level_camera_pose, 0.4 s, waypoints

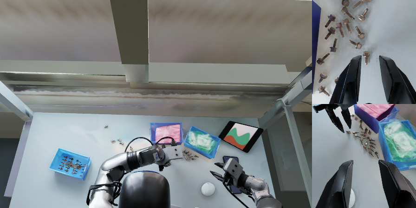R 241 900 184, -69 54 48, 58 2 81, 32. L 71 1002 236, 40 92 4, 16 -2 -99, 23. Camera 1031, 2 89 45, 100 -2 0
R560725296431554548558502581032 L518751309540592504516498401023

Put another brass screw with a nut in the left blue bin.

L518755310539592505517499401024
